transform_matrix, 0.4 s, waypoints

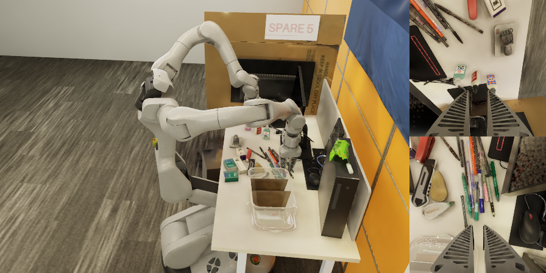R 322 -84 79, 4 10 -99, 99 -13 3, 21. L 276 301 175, 29 47 -84, -85 52 -1, 37. Base. Camera -363 -1379 1245, 17 81 -56, 98 -20 0
right matrix: 0.126 0.991 0.045 0.322 0.987 -0.130 0.095 -0.084 0.100 0.032 -0.994 0.079; gripper: 0.021
left matrix: -0.434 -0.853 0.290 0.276 -0.715 0.522 0.466 0.301 -0.548 -0.005 -0.836 0.175; gripper: 0.037
base: 0.000 0.000 0.000

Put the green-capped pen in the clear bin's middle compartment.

right matrix: 0.132 0.991 0.029 0.325 0.988 -0.133 0.071 -0.082 0.074 0.019 -0.997 0.047; gripper: 0.022
left matrix: -0.458 -0.854 0.247 0.266 -0.757 0.520 0.394 0.307 -0.465 -0.007 -0.885 0.184; gripper: 0.038
base: 0.000 0.000 0.001
